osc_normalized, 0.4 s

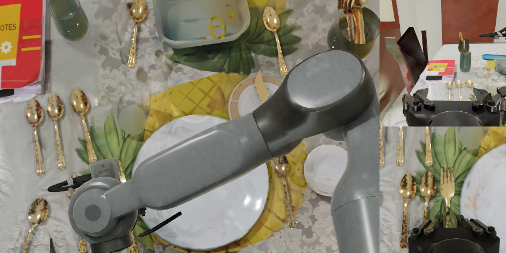R 332 56 20, 14 -1 -99, -5 -100 0, 23. L 300 219 158, 95 -14 -27, -15 -99 -1, 89. Camera 155 -22 1174, 25 -8 -97, -29 -96 0

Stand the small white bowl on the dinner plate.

[-0.064, -0.427, 0.214, 0.172, -0.043, -0.141, 0.47, 0.000, 0.000, 0.000, 0.000, 0.000, 0.000, -1.00]
